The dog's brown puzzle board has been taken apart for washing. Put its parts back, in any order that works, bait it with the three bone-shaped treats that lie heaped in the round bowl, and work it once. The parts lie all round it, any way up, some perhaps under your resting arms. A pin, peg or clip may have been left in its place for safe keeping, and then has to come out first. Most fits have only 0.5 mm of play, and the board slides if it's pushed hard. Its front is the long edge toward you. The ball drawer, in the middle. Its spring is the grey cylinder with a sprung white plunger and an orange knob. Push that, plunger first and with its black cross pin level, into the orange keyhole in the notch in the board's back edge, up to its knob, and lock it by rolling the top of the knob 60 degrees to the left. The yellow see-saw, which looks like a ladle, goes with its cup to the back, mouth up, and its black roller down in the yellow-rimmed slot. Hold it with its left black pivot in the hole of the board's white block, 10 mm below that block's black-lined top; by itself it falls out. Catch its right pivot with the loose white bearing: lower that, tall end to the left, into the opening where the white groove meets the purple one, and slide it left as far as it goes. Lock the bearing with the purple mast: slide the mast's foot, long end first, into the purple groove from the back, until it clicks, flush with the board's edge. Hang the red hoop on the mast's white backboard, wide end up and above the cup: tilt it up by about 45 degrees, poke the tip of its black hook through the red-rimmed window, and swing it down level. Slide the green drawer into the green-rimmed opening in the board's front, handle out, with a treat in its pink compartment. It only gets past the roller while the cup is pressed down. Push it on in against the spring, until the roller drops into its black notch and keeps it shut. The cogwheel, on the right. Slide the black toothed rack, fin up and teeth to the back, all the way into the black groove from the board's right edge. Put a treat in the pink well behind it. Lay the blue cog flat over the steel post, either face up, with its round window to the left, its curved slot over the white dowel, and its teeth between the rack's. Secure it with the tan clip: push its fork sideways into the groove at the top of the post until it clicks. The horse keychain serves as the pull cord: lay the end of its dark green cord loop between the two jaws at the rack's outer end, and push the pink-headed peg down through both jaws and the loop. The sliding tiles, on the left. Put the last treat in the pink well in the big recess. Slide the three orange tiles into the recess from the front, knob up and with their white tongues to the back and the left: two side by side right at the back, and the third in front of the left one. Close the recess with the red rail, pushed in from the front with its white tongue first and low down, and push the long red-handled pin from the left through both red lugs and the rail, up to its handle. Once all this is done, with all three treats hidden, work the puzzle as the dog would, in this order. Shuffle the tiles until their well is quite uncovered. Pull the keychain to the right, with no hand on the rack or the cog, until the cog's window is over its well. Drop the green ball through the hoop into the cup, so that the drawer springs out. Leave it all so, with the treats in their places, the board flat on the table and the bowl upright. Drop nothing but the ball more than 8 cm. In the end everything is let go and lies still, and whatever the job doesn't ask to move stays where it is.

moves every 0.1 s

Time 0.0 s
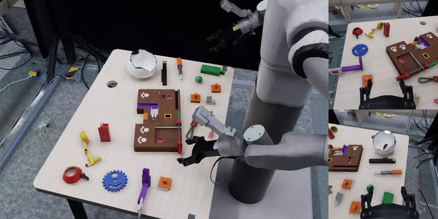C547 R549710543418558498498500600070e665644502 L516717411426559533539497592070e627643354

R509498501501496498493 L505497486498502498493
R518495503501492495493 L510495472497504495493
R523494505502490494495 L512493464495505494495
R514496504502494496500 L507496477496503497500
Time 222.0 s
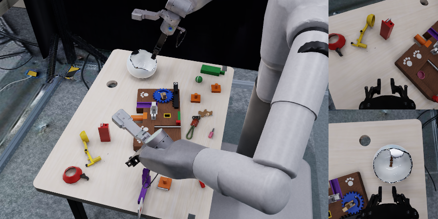C547 R491715532464593511529500596025e583637561 L476729415464580547566487574024e547636334

R501504512
R502505514
R502504511
R502504509
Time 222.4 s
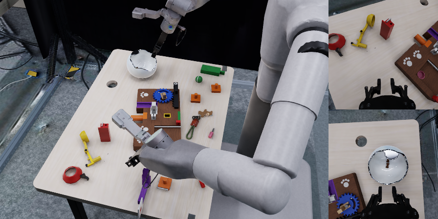C547 R491716536464593511529500596025e584636562 L476729415464580547566487574024e547636334

R501503507
R501503506
R501503506
R501503507
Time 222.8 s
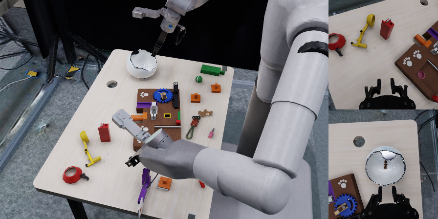C547 R491716539464593511529500596025e585636562 L476729415464580547566487574024e547636334

R502503507
R502502504
R501502502
R501502501
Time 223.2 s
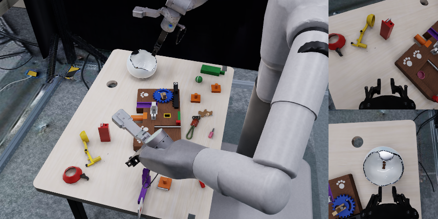C547 R491717540464593511530500596025e585636562 L476729415464580547566487574024e547636334

R501502500
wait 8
R485500500501503503500
R469499500502506507500
R461497497503507509500
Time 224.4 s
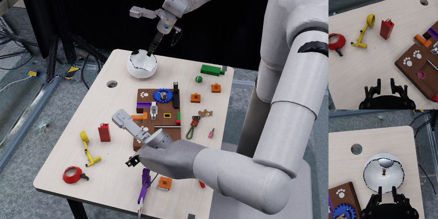C547 R484717541460590516535500594025e582638560 L476729415464580547566487574024e547636334

R475497496502505506500
R482510498501503504500
R481522503501503504500
R488520501501502502500
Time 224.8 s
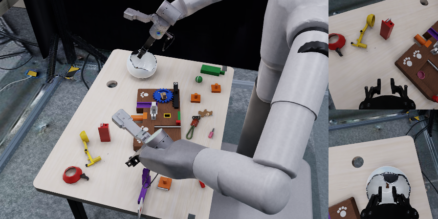C547 R476721541454587520540500592025e577642555 L476729415464580547566487574024e547636334

R496523501e496512488
R497528504
R501524502
R500520502
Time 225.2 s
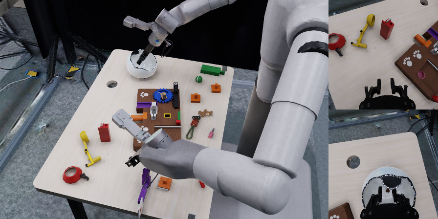C547 R474730542454587520540500592025e575645551 L476729415464580547566487574024e547636334

R497519502
R499520503
R500514501
R500512502
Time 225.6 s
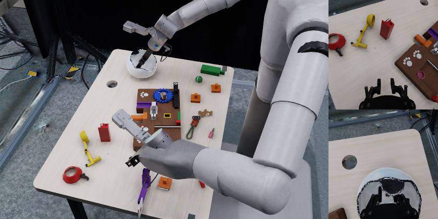C547 R474737543454587520540500592025e574647549 L476729415464580547566487574024e547636334

R499511501
R500510501
R500507500
R500504501
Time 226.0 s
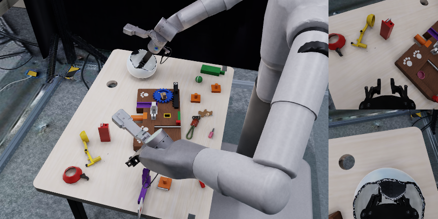C547 R473740544454587520540500592025e573648547 L476729415464580547566487574024e547636334

R500504501
R499505500
R499504500
R500504500
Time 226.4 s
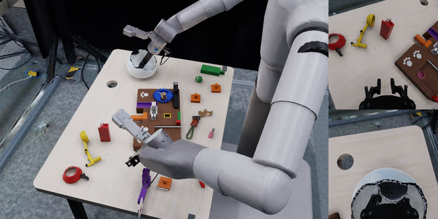C547 R473741544454587520540500592025e572648546 L476729415464580547566487574024e547636334

R499504501
R500504500
R500502500500500500492
R500500500500500500492
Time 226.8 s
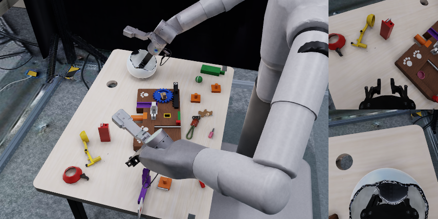C547 R473742544454587520540500592021e572648546 L476729415464580547566487574024e547636334

R500500500500500500486
R500500500500500500488
R500500500500500500490
R500500500500500500492
